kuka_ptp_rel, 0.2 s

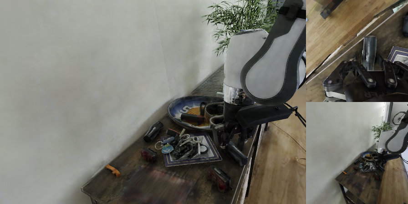R joints -14 28 2 -137 -1 166 28, 478 -99 18, 0 1 -100, 64 77 1, 53. Camera 379 434 431, 53 -73 -42, -83 -56 -7

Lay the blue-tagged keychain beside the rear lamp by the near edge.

PTP_REL {A1 0.19, A2 0.04, A3 -0.13, A4 -0.01, A5 0.21, A6 0.07, A7 -0.14}
